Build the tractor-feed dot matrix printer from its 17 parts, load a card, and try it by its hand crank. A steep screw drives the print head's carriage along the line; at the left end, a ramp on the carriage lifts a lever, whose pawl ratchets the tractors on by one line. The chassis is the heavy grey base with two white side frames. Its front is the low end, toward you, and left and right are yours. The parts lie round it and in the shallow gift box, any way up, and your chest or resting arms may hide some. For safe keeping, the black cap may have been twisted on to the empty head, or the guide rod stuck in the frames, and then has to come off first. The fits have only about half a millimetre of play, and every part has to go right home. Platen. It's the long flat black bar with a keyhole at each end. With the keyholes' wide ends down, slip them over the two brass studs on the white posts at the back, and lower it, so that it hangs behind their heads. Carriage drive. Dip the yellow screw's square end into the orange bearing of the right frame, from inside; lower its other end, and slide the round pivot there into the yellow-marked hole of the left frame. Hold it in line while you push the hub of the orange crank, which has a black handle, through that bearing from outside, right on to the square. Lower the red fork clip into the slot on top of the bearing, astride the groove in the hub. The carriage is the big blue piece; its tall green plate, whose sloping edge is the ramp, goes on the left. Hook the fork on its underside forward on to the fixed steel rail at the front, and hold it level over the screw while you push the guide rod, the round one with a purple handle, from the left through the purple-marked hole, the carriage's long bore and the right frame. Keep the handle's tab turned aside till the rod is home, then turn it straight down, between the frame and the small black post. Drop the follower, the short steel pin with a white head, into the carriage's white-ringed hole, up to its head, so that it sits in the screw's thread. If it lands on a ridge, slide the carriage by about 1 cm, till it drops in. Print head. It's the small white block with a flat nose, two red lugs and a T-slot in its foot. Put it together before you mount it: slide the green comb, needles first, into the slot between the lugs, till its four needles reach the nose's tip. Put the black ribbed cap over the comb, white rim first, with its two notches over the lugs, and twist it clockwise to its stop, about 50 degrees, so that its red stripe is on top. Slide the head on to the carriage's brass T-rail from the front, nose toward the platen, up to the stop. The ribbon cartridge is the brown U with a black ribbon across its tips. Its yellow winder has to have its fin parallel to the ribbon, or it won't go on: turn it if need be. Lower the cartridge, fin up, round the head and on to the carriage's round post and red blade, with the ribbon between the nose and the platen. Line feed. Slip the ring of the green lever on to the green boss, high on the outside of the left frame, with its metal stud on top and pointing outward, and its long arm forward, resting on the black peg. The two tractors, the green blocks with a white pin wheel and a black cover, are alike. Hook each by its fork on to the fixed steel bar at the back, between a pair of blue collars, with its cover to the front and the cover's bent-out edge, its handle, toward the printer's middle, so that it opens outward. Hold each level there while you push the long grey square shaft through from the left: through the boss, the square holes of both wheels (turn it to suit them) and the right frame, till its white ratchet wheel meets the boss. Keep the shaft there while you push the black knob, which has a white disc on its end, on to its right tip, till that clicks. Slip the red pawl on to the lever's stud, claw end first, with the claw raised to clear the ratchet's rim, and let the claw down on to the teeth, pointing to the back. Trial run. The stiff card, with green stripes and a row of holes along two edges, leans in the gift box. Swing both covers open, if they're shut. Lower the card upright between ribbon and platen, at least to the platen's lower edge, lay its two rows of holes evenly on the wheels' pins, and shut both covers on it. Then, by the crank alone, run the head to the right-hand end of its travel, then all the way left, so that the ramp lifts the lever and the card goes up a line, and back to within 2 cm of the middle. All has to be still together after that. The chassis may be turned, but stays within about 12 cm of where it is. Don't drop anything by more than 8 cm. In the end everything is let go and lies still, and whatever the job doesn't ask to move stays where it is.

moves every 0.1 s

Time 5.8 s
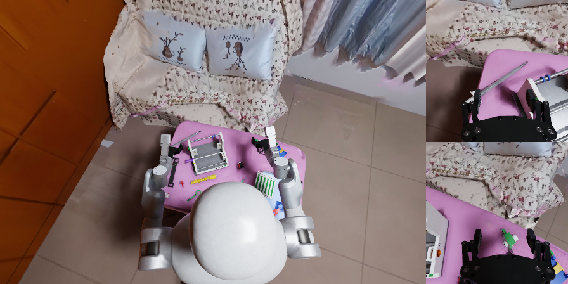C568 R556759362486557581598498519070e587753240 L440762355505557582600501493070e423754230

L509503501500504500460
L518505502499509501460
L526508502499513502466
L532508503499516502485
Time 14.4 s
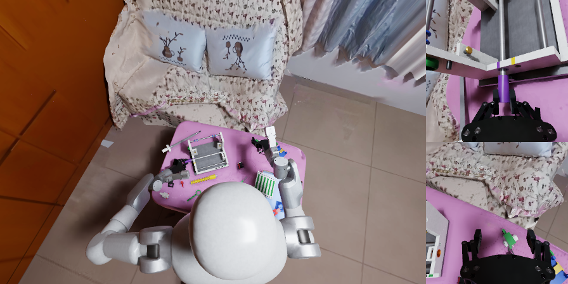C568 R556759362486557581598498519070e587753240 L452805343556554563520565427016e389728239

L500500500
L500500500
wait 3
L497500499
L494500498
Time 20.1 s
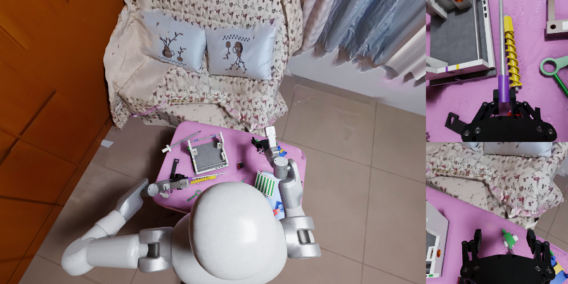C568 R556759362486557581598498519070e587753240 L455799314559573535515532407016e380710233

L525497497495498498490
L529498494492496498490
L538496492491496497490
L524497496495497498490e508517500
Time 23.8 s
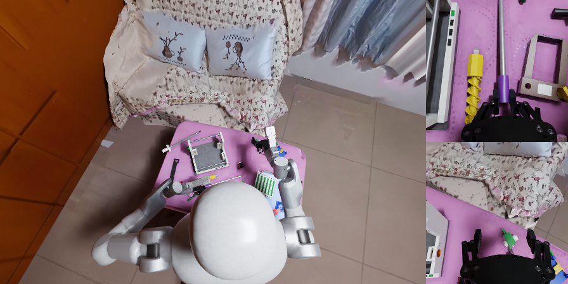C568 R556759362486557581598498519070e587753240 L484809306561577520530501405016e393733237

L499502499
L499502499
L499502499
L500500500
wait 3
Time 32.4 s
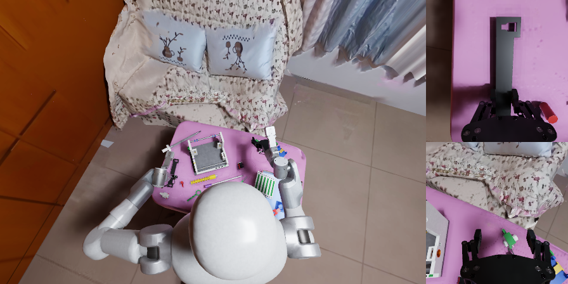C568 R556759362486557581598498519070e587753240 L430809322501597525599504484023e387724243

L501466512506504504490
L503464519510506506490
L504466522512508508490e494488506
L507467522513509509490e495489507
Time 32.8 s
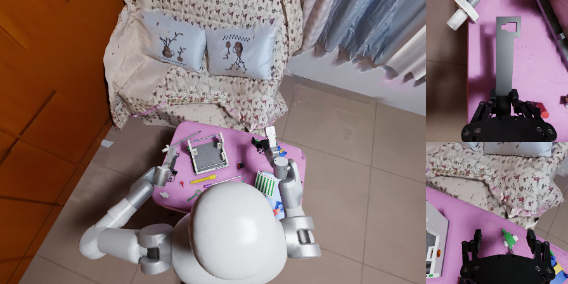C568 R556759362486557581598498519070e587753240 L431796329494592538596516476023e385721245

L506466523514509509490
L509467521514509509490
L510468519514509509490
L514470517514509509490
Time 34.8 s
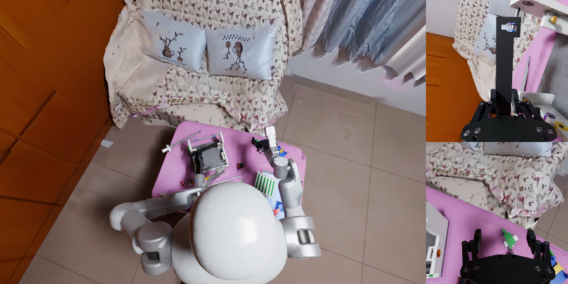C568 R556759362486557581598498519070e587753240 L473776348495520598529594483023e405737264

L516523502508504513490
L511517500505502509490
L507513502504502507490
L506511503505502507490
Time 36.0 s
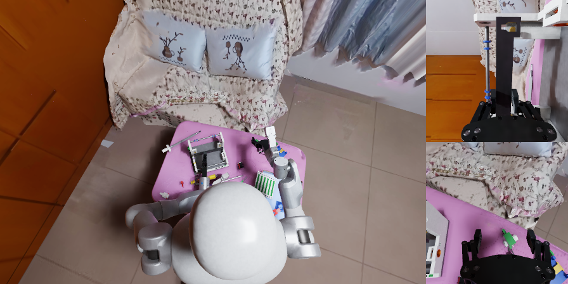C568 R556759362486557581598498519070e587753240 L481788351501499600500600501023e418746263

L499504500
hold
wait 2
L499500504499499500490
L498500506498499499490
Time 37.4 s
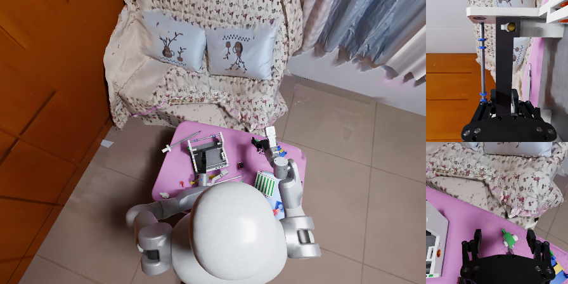C568 R556759362486557581598498519070e587753240 L479790355499502600501600498023e419746263

L498500506
L498499507
L498499505
L499498503
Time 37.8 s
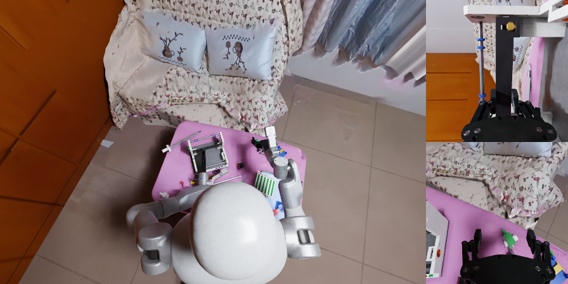C568 R556759362486557581598498519070e587753240 L479790357499502600501600498023e419746264

L499499502
L499499502
L499499502
L499498501
L499498501
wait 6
L500502500
L500505500501501500490
L500507500
L500509500
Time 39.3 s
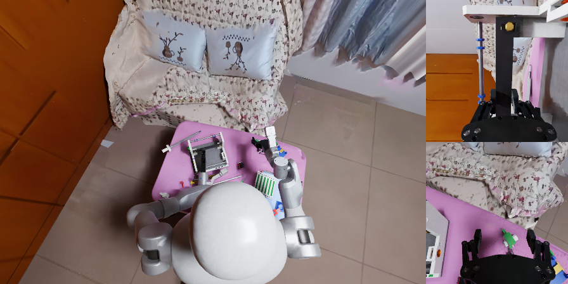C568 R556759362486557581598498519070e587753240 L479790357500501600501600499023e419747264

L500506500
L499504500
L500500500
hold
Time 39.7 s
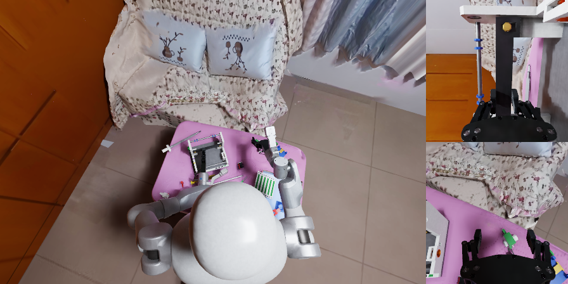C568 R556759362486557581598498519070e587753240 L479791357500501600501600499023e420747264

hold
hold
hold
L500500500501500500514
L500500500501500500513
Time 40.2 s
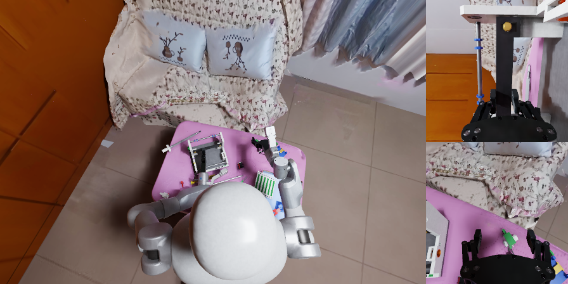C568 R556759362486557581598498519070e587753240 L479791357500501600501600499028e420747264

L500500500500500500511
L502501499
L502501499
hold
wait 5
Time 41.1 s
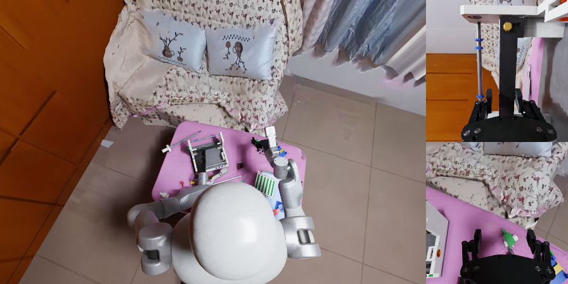C568 R556759362486557581598498519070e587753240 L479791357500501600501600499035e419747264

L496499495
L491498490
L486491484500502501500
L485485481501503502500
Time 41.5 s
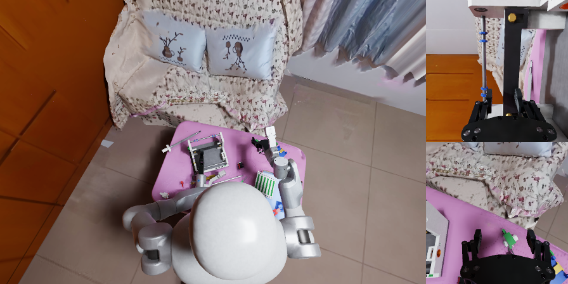C568 R556759362486557581598498519070e587753240 L476788353502500600501600500035e414744262

L491486485502507505508
L499488490502512508508
L503491494502515510505
L504493496503515511500
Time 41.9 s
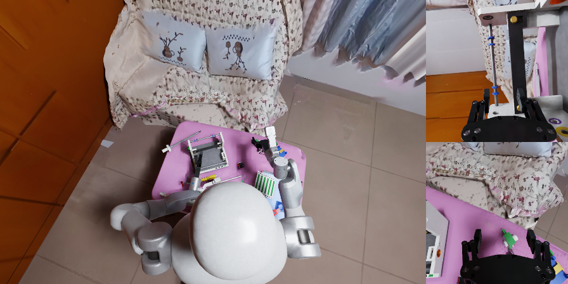C568 R556759362486557581598498519070e587753240 L476785348519499598489599503042e405737264

L504495495503515511500
L504496495503516511500
L503497495503516511500
L502497495503515512500e486480505
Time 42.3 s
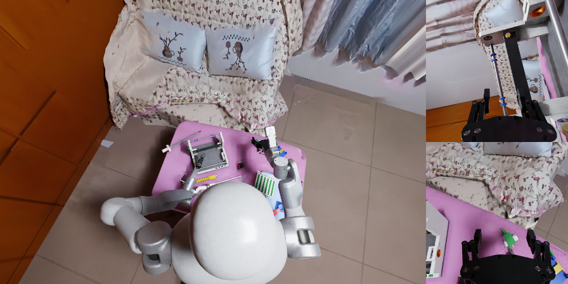C568 R556759362486557581598498519070e587753240 L479784345542500591475596512042e399728268

L502498495503514512500e487480504
L501499494503514512500
L502500494503515512500
L502500496503514512500
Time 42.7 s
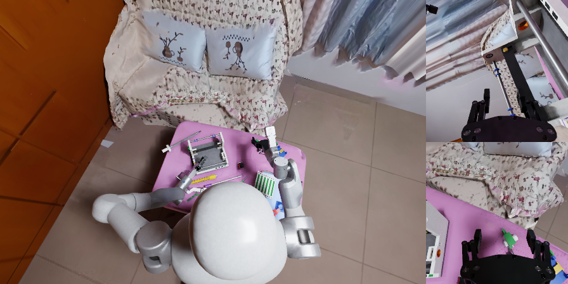C568 R556759362486557581598498519070e587753240 L481785342560505580463590522042e395720270

L501501497503513513488
L501501497503513513488
L502501496503514513491
L503501496503514513500
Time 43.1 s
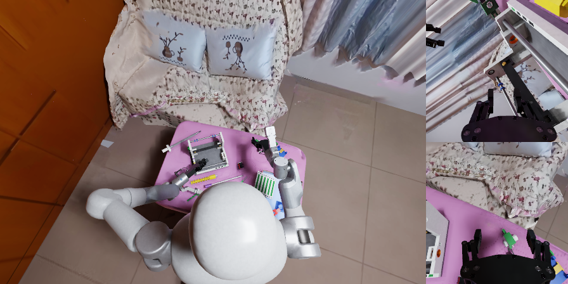C568 R556759362486557581598498519070e587753240 L483786339574515566453581534030e393713274

L502501497504513513500
L503501497504513513500
L503502496503513513500e495488499
L504501495503513513500e494490496
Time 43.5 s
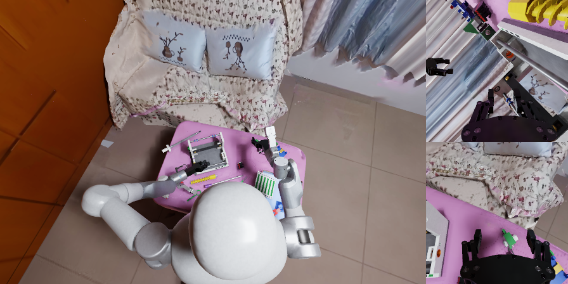C568 R556759362486557581598498519070e587753240 L484788336581526553447570547030e392707276

L502501496504511513500
L504501495504512513500
L504501494504513514500
L505500494504513514500e497491500
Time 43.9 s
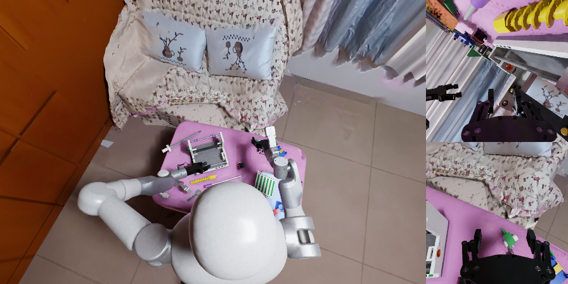C568 R556759362486557581598498519070e587753240 L486790333582542538444554562030e391701278

L505500494504512513500e497494497
L503501495504511512500
L504503493504512513500
L505502493505512514500
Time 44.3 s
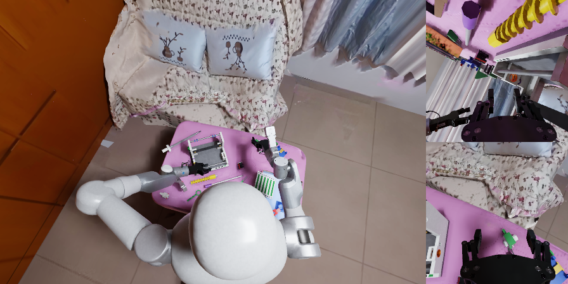C568 R556759362486557581598498519070e587753240 L486792330579555528446541573030e391698279

L505502492505512514500e502494504
L505502492505512514500e502497503
L504502493505512513500
L505503491504512513500
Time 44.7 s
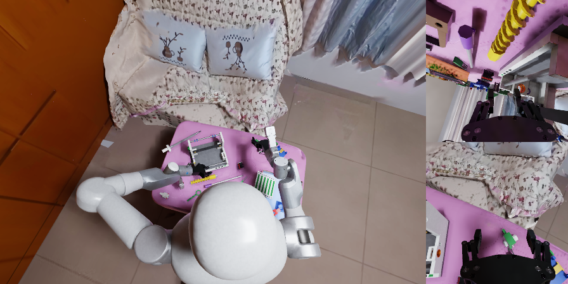C568 R556759362486557581598498519070e587753240 L488795326569570518454523586030e393695281

L504503491505512514500
L504503491505512513500e506496508
L504500494503508507500e502502502
L504500495502505505500
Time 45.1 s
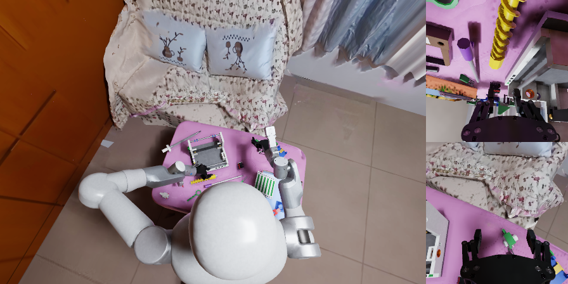C568 R556759362486557581598498519070e587753240 L488796323559579514463511592030e395693285

L502503492502506507500
L503502493503508508500
L502501496502506506500
L502501496502505506500
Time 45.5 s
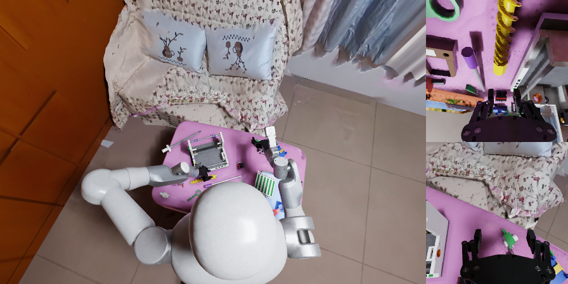C568 R556759362486557581598498519070e587753240 L488798321552585512470504595030e398692287

L502502495503506507500e504502504
L503500495502504504500e501504501
L503499497
L501500498
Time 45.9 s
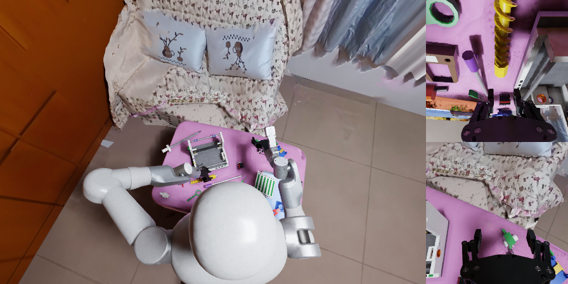C568 R556759362486557581598498519070e587753240 L489798320548587512474500597030e399693288

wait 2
L502506499
L505512500
L507518500
L508520500
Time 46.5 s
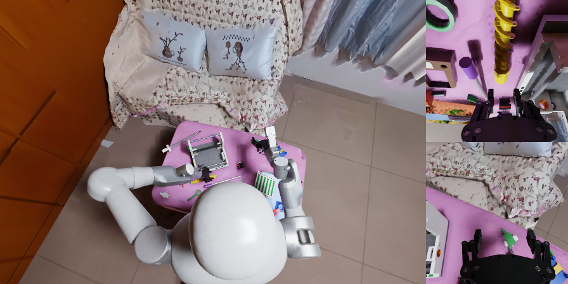C568 R556759362486557581598498519070e587753240 L490802320548587513474500597030e401695290

L505514499
L504511499
L504511501
L504510500
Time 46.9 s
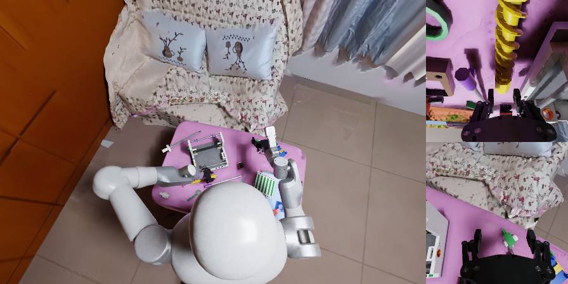C568 R556759362486557581598498519070e587753240 L492808321548587512474501597030e404699291

L504508499
L503507500
L503507500e502509499
L503506500e501509499
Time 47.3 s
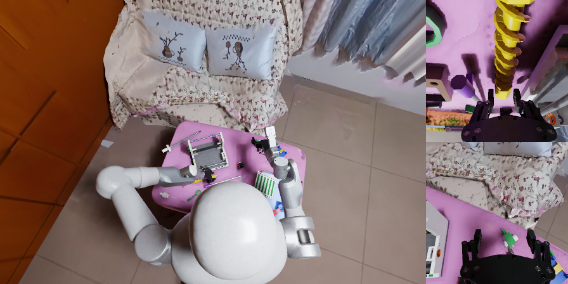C568 R556759362486557581598498519070e587753240 L493810321548587513474500597030e405701292

L503506499
L502507500
L502504500
L501501499
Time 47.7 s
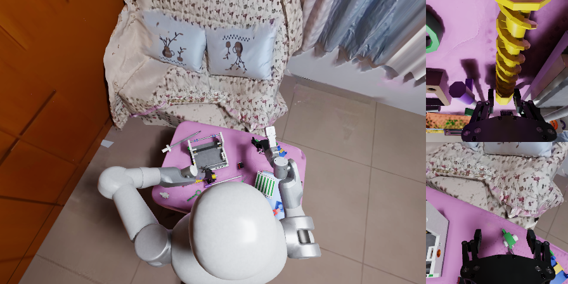C568 R556759362486557581598498519070e587753240 L494812321548587512474501597030e406703292

hold
L501500499499500500470
L501500499499500500470
L501500500500500500477
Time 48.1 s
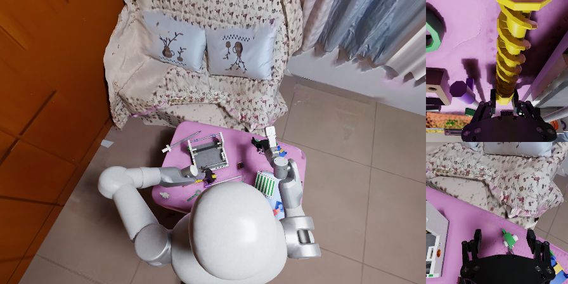C568 R556759362486557581598498519070e587753240 L494812321548587512474501597024e406703292

L500500500500500500477
L500500500500500500477
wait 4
R494502497500496499463 L501492500
R489504495499491498463 L501483500
R483506491498486496475 L503472508499500501490
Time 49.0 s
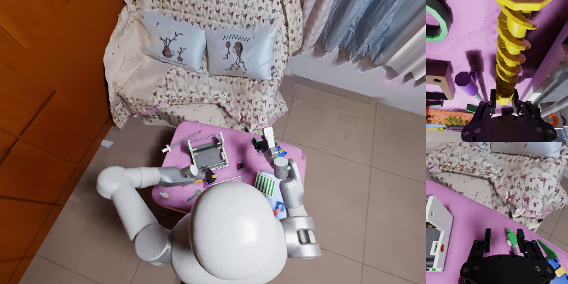C568 R553760360479558579596497528037e592751240 L494809320547588511474502597024e405701292

R481507490498484495493 L505467515
R487505493499489497500 L506475515501501501490
R489504493499491497500e526485508 L506481519500501503490
R485505491498488497500e529481512 L506482526498501504490
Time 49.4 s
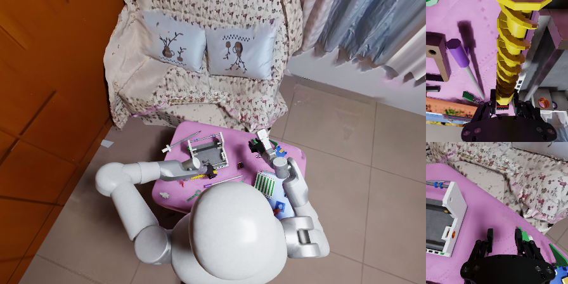C568 R546762357468561573590494544033e602746243 L496800326544589508475504597024e407695295

R488505492498488495500 L508479533500501504490
R487504491498488496500 L505487535500500505490
R484504490498487496500 L504494538500500506490
R487504491499488496500 L502497536500500505490
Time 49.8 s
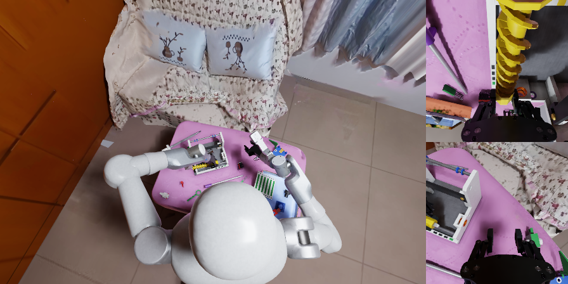C568 R540764353459565564580491560033e610739248 L498796339537593506475503597024e416692300

R485504489498486496500e522476518 L502502530501500505490
R482505486497483495500e523473523 L501508528501500506490
R484505486498481494500 L501507516500500504490
R483505485498481495500 L501503505
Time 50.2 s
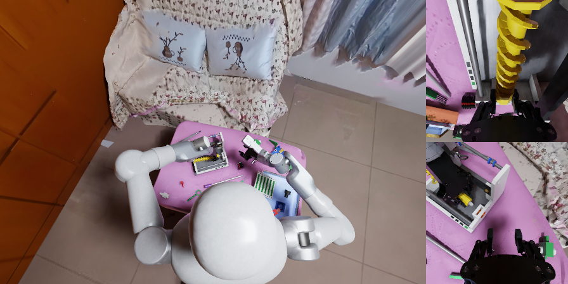C568 R532766346449570550562490578033e618730256 L498798348532594507474501597024e424692304

R485506484498482496500
R485505484498482496500
R488506483498481496500
R488505483499481497500
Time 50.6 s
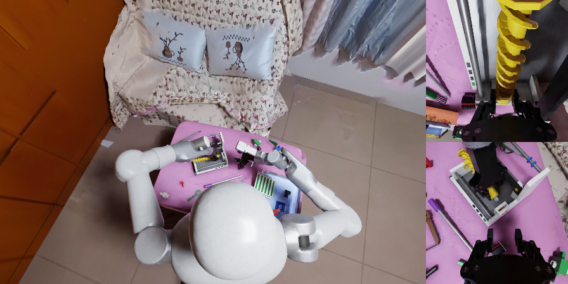C568 R526769340441574534541491591033e620725262 L498798348532595507474501597024e424692304

R490506483499482497500
R490506483499482497500
R492507483499481497500
R493507483498481498500
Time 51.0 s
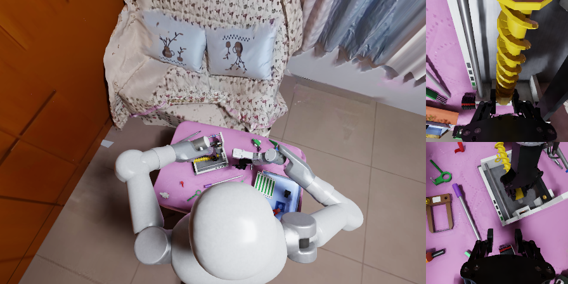C568 R521772331437577513511492599033e620721268 L498798348532595507474501597024e424692304

R494507483498481498500
R494507484499481498500
R495507484499481499500
R495508483499481499500
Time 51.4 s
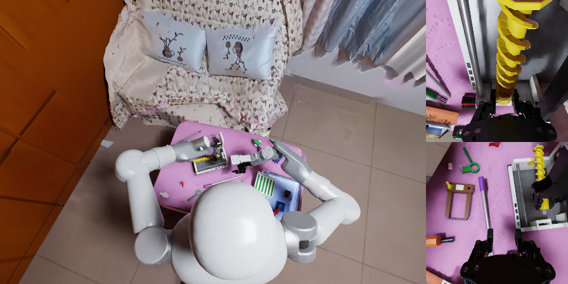C568 R519775323438578494482494598033e618720274 L498798348532595507474501597024e424692304

R497509484499482499500
R497508484498481499500
R499508485498481499500e492494518
R499508485499481500500e492491519
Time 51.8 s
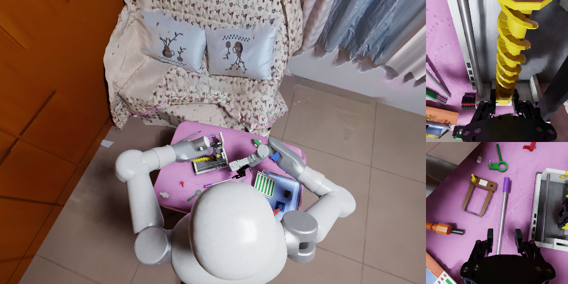C568 R518779316443578475456497590033e614720280 L498798348532595507474501597024e424692304

R502508486499481499500
R501508485499481499500
R501509486499481500500
R502509485499481500500e489491519
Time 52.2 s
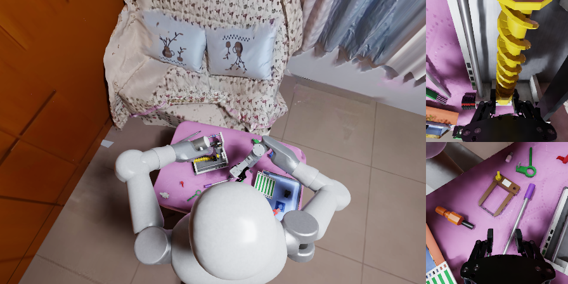C568 R518782309453578459433498574033e610719286 L498798348532595507474501597024e424692304

R502509486499481500500e488487521
R504508488500481499500
R504508487499481499500
R505508487498481500500e484480525
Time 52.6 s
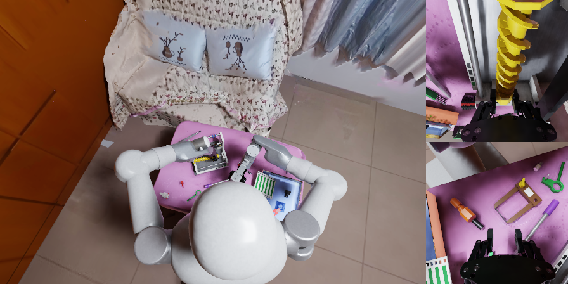C568 R520786302466577446415499553033e605714294 L498798348532595507474501597024e424692304

R507508489499481500500
R507508490500481499500
R506508488499480499500e477482522
R507508489499480500500
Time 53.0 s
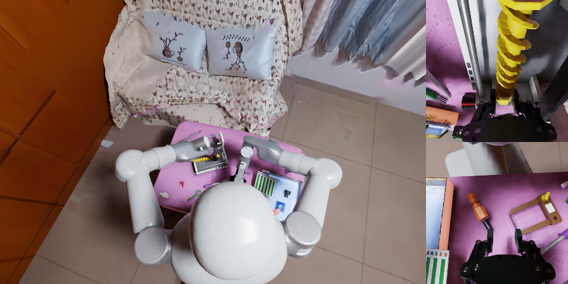C568 R522789297482575437404500527033e597708303 L498798348532595507474501597024e424692304

R507508490499481500500
R507508489498481500500e473486517
R507507490498480499500e470485517
R507506493499482499500
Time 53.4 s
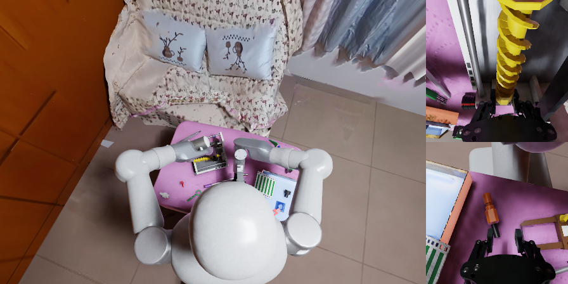C568 R525792292500574432400500500033e587703309 L498798348532595507474501597024e424692304

R505504495500488500500
R504504495499491500500
R505504495499490500500e480488508
R504504495499489499500e477487509
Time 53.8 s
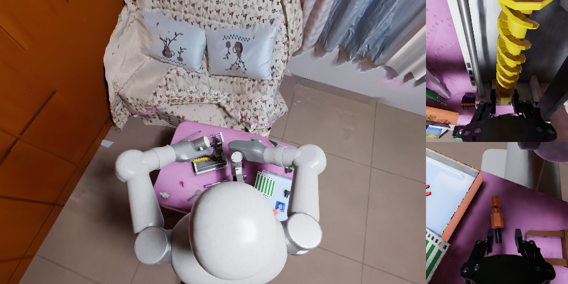C568 R526794289510572432401499485033e581701311 L498798348532595507474501597024e424692304

R504502498500491499500
R504503497499491500500
R505504496499490500500e480492505
R503503497499494499500e480487505
